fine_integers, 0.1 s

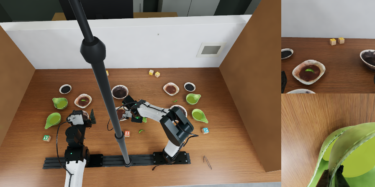R 261 -63 78, 31 -3 -95, 94 -16 32, 6. L 242 255 191, 100 3 -8, 3 -100 2, 101. Camera -175 -49 995, 55 -4 -83, -4 -100 2
26059,-6333,7813,22090,18679,3267,584,24231,25519,19122,-23026,-600,-21310,10080

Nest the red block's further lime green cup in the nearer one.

25387,-7231,6180,21945,18692,2475,0,24231,25518,19146,-23017,-597,-21318,10080
